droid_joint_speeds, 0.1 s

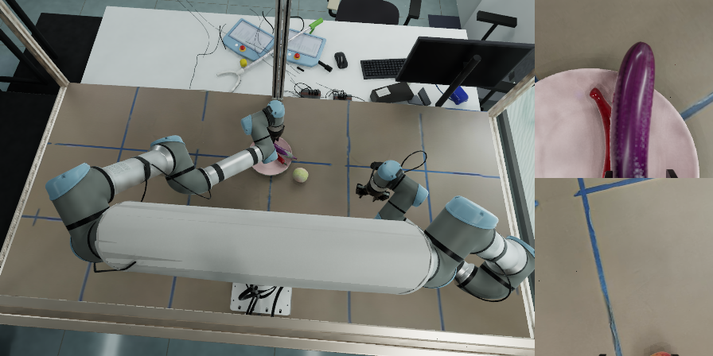R joints 47 -96 126 -87 120 66, 364 -439 183, 0 0 -100, -23 -97 0, 57. L joints -42 -165 -33 -110 -119 -117, 661 -5 81, 0 0 -100, 84 -54 0, 49. Camera -165 -14 1645, 37 2 -93, 7 -100 1

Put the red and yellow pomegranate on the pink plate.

[-0.70, -0.46, 0.00, 0.69, -0.44, 1.74, 0.00, -0.06, 0.70, -1.23, 0.56, -0.04, 0.53, 0.45]
